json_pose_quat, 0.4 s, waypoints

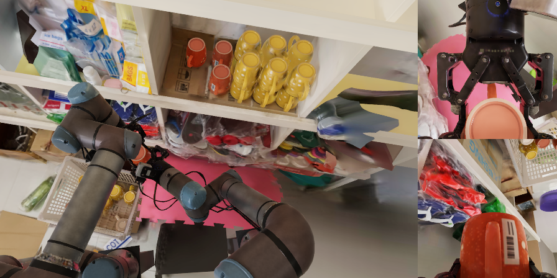R 389 146 -51, 65 61 -45, -68 73 0, 72. L 391 147 -28, -34 -32 -89, -68 73 0, 66. Camera 71 -15 937, 33 -10 -94, -14 -99 6
{"right": {"position": [0.389, 0.146, -0.051], "rotation": [0.485, -0.312, 0.794, 0.193], "gripper": 0.072}, "left": {"position": [0.391, 0.147, -0.028], "rotation": [0.222, 0.355, -0.904, 0.089], "gripper": 0.066}}

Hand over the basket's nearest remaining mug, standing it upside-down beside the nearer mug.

{"right": {"gripper": 0.032}, "left": {"rotation": [0.222, 0.354, -0.904, 0.089], "gripper": 0.088}}
